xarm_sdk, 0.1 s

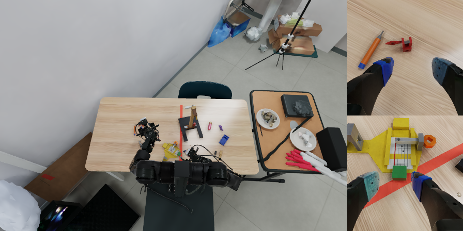R 200 -15 52, 42 76 -50, 87 -49 0, 38. L 389 258 83, 67 37 -64, 50 -87 1, 48. Camera -160 24 1328, 46 2 -89, 4 -100 0
right.set_servo_cartesian([199.7, -15.1, 51.7, -179.7, -60.0, 60.7])
right.set_gripper_position(349)
left.set_servo_cartesian([388.7, 257.8, 82.8, 178.9, -49.9, 30.8])
left.set_gripper_position(433)

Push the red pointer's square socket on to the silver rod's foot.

right.set_servo_cartesian([199.6, -15.0, 51.7, -179.8, -60.0, 60.9])
right.set_gripper_position(351)
left.set_servo_cartesian([398.3, 267.6, 81.7, 180.1, -49.2, 32.9])
left.set_gripper_position(435)
